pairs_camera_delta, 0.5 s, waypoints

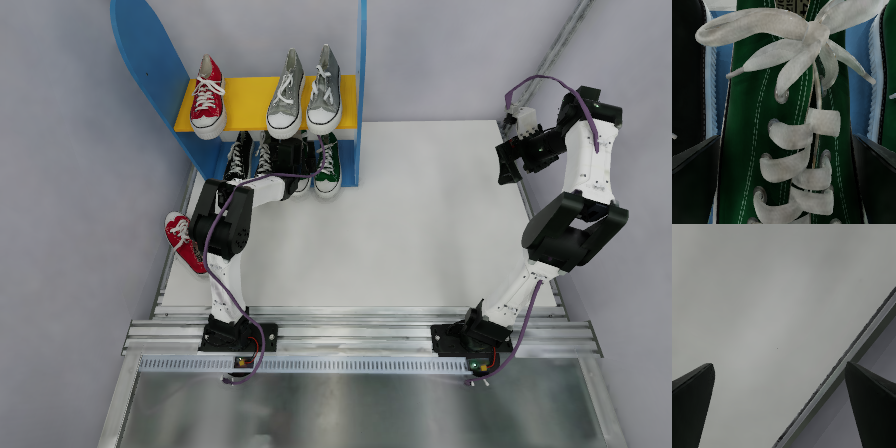R 478 -141 819, -20 8 98, 87 -45 22, 85. L -131 -213 1008, -3 -59 80, 100 -6 0, 83. Camera 859, -3 -47 -88

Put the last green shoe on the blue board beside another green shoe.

R: position x=-1 y=+1 z=+0 rotation rx=+0.0 ry=-0.1 rz=-0.1 grip=+1 | L: position x=+5 y=+13 z=+44 rotation rx=-9.0 ry=+0.8 rz=+2.2 grip=-41
